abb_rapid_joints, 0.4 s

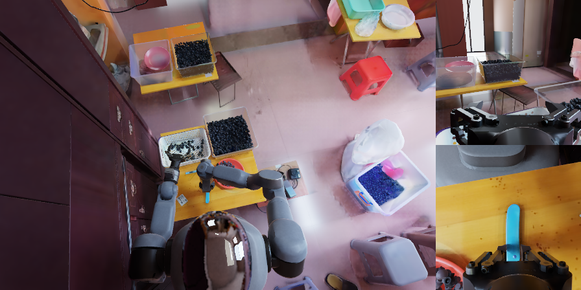R joints -15 84 -63 64 -39 25 -65, 301 58 21, -20 2 -98, 1 100 2, 22. L joints 73 -79 -26 -91 -9 0 6, 549 198 228, 96 -17 -23, -17 -98 0, 103. Camera 73 -7 1459, 35 -1 -94, -4 -100 -1
T_ROB_R: MoveAbsJ [-15.4,83.7,-62.9,63.8,-39.3,25.1,-65.4], vmax, fine, tool0;
T_ROB_R: g_MoveTo 22.0;
T_ROB_L: MoveAbsJ [72.5,-79.3,-26.4,-91.1,-8.8,-0.4,5.9], vmax, fine, tool0;
T_ROB_L: g_MoveTo 103.2;

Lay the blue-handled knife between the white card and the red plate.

T_ROB_R: MoveAbsJ [-15.6,84.1,-63.2,63.0,-39.7,25.6,-64.7], vmax, fine, tool0;
T_ROB_R: g_MoveTo 34.2;
